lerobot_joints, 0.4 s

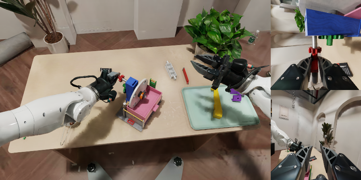R joints -17 -11 -2 -89 88 -28 48, 492 -221 342, 50 86 10, 86 -51 8, 23. L joints 5 -41 30 -95 2 11 14, 572 81 173, 76 -55 -34, -27 21 -94, 14. Camera 83 16 816, 53 -2 -85, -5 -100 0
{"right_j1.pos": -17.1, "right_j2.pos": -11.1, "right_j3.pos": -2.3, "right_j4.pos": -89.0, "right_j5.pos": 88.1, "right_j6.pos": -27.5, "right_j7.pos": 47.9, "right_grip.pos": 28, "left_j1.pos": 4.6, "left_j2.pos": -40.7, "left_j3.pos": 29.8, "left_j4.pos": -95.5, "left_j5.pos": 1.6, "left_j6.pos": 10.8, "left_j7.pos": 14.4, "left_grip.pos": 17}

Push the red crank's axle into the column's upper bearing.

{"right_j1.pos": -17.1, "right_j2.pos": -11.1, "right_j3.pos": -2.3, "right_j4.pos": -89.0, "right_j5.pos": 88.1, "right_j6.pos": -27.5, "right_j7.pos": 47.9, "right_grip.pos": 29, "left_j1.pos": 4.8, "left_j2.pos": -41.2, "left_j3.pos": 29.8, "left_j4.pos": -96.9, "left_j5.pos": 1.5, "left_j6.pos": 12.4, "left_j7.pos": 14.5, "left_grip.pos": 0}
